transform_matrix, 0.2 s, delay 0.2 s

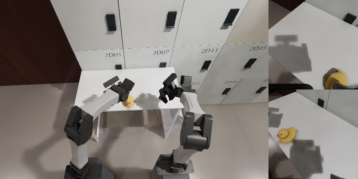R 404 -236 156, 58 58 -57, 71 -70 1, 74. L 403 67 145, 62 39 -68, 56 -83 5, 74. Camera -123 -47 987, 57 0 -82, -4 -100 -3
right matrix: 0.399 0.711 0.579 0.404 0.411 -0.704 0.580 -0.236 0.820 0.006 -0.573 0.156; gripper: 0.074
left matrix: 0.547 0.562 0.620 0.403 0.412 -0.826 0.385 0.067 0.729 0.045 -0.683 0.145; gripper: 0.074

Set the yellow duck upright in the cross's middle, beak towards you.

right matrix: 0.400 0.709 0.580 0.404 0.411 -0.705 0.578 -0.236 0.819 0.007 -0.574 0.156
left matrix: 0.555 0.555 0.619 0.404 0.407 -0.831 0.380 0.066 0.725 0.041 -0.687 0.142
